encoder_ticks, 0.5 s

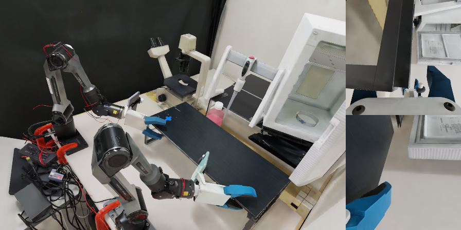R joints -22 71 -3 19 -56 40, 286 -505 153, 78 -61 -12, 9 -9 99, 71. L joints -42 93 -22 7 -59 43, 285 -74 150, 62 -78 -10, 7 -7 99, 71. Camera -220 -589 793, 58 54 -61, 73 -67 12
1798,2857,2018,2268,1408,2502,71,1564,3102,1803,2131,1378,2542,71

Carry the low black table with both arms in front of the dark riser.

1806,2873,2024,2286,1374,2490,70,1562,3117,1796,2127,1365,2546,70
